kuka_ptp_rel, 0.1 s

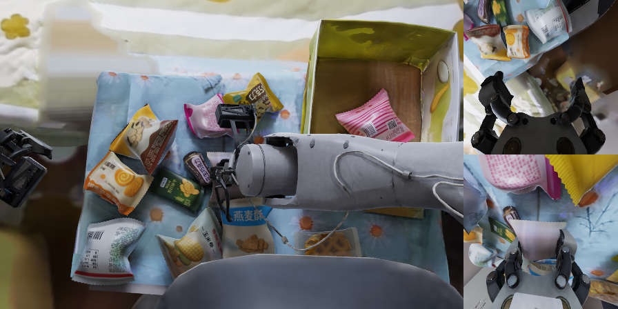R joints -4 -81 -37 -86 66 35 3, 328 47 21, 9 29 -95, 11 -95 -28, 66. L joints -49 -31 87 -96 93 -36 45, 269 376 173, -24 -41 -88, -87 50 1, 120. Camera 198 33 1054, 16 1 -99, 7 -100 0

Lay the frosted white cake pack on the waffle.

R: PTP_REL {A1 0.30, A2 0.01, A3 0.10, A4 0.19, A5 -0.09, A6 -0.02, A7 0.50}
R: GRIP(62.6)
L: GRIP(120.6)
